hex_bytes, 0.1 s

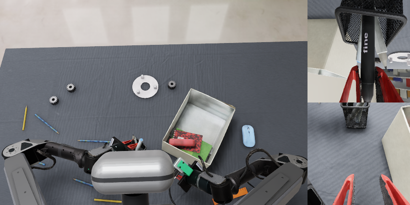R 96 1030 185, -50 76 41, 62 -1 79, 30. L -94 1051 306, 50 72 49, -78 12 62, 15. Camera 1208, 0 90 43, 100 0 0

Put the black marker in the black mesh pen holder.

800800800800800800A9D836809833800800800FFF
